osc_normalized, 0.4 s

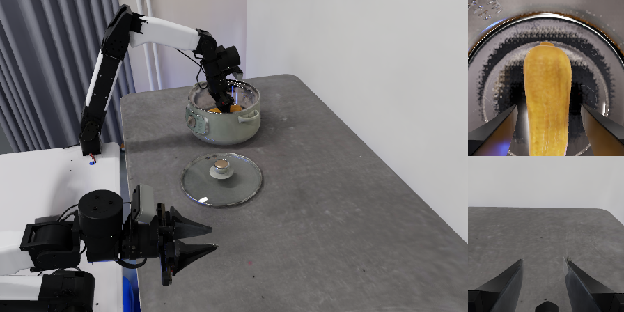R 260 -309 202, 98 -4 -21, -4 -100 0, 35. L 442 318 77, 22 -1 -97, 3 -100 2, 58. Camera 199 -708 692, 21 77 -61, 97 -26 0

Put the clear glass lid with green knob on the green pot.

[0.000, 0.000, 0.000, 0.000, 0.000, 0.000, 0.20, -0.006, -0.046, 0.570, 0.000, -0.032, -0.030, -0.69]
